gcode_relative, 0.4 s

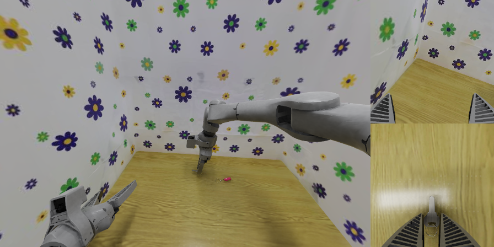R 441 -52 38, 4 13 -99, 99 -11 3, 25. L 209 266 169, 92 2 -38, 13 -95 28, 119. Base. Camera -122 22 594, 90 1 -44, 1 -100 1

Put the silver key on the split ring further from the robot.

T1 G91 G1 X40.3 Y-32.8 Z0.7 A4.4 B-0.1 C-8.3 S22.8
T2 G91 G1 X0.0 Y0.0 Z0.0 A0.0 B0.0 C0.0 S119.2
